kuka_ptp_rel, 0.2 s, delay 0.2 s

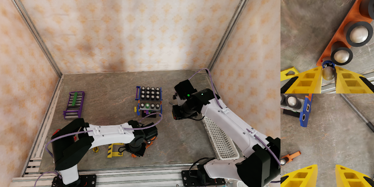R joints 23 75 67 -64 5 14, 257 -209 181, 30 4 -95, 15 -99 1, 24. L joints -62 105 67 -51 1 -40, 131 16 38, 0 0 -100, -42 -91 0, 17. Camera -119 16 833, 62 -4 -78, -5 -100 2

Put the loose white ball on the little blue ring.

R: GRIP(24.2)
L: PTP_REL {A1 0.10, A2 0.03, A3 0.02, A4 -0.03, A5 0.00, A6 0.10}
L: GRIP(0.0)
